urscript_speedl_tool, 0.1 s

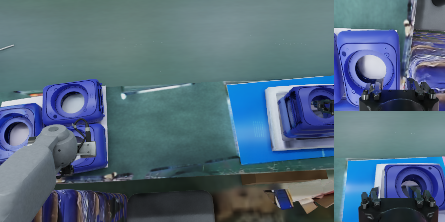R 492 777 288, -3 89 45, 100 0 7, 61. L -330 909 114, -22 97 -2, 14 2 -99, 48. Camera 1045, 0 95 32, 100 0 0

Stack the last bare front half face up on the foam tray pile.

halt
